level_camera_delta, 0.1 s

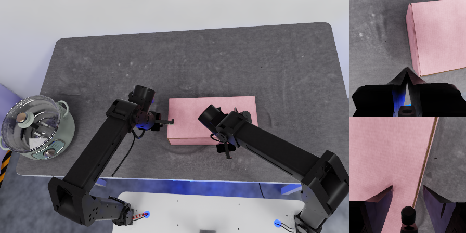R 58 855 299, -1 95 30, 12 30 -95, 51. L -172 803 327, 15 96 23, 98 -11 -17, 0. Camera 944, -12 91 40, 99 13 0

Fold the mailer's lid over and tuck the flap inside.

R496507490494499502499 L488489510509498502500
